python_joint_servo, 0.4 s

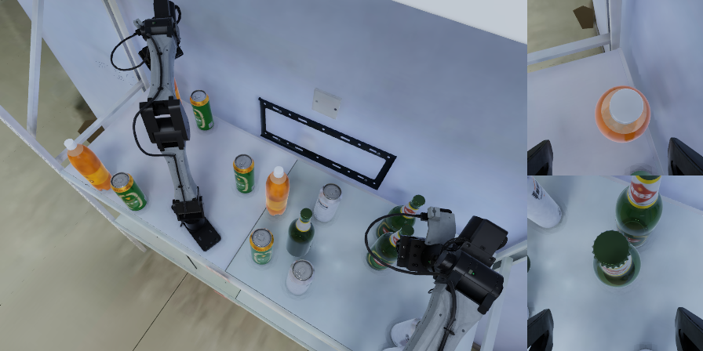R joints 13 91 106 -78 -17 -27, 334 -182 289, 35 39 -85, 70 -71 -3, 77. L joints 57 109 122 -71 -23 -31, 190 726 287, -6 63 -78, 100 8 -1, 70. Camera -83 -144 1029, 31 38 -87, 78 -63 0
right.servo_j([0.223, 1.596, 1.847, -1.355, -0.302, -0.474])
right.gripper.move(0.077)
left.servo_j([0.995, 1.901, 2.132, -1.233, -0.402, -0.534])
left.gripper.move(0.070)

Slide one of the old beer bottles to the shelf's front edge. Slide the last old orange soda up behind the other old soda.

right.servo_j([0.227, 1.601, 1.872, -1.325, -0.302, -0.469])
left.servo_j([0.970, 1.917, 2.164, -1.220, -0.425, -0.549])
left.gripper.move(0.071)
